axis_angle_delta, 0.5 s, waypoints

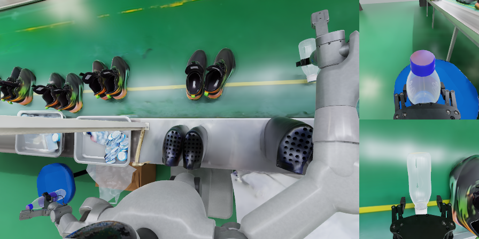R 575 -513 91, 24 -22 -95, 11 -96 26, 70. L -179 889 32, -1 94 -33, 100 2 0, 69. Camera 306 -193 876, 4 26 -96, 3 -96 -26

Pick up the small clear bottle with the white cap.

right position: 1.0 -1.2 -5.2; rotation: -0.41 0.91 -0.05 0.5; gripper: 7.0
left position: 0.1 -0.4 0.0; rotation: -0.99 0.05 -0.11 0.6; gripper: 7.0
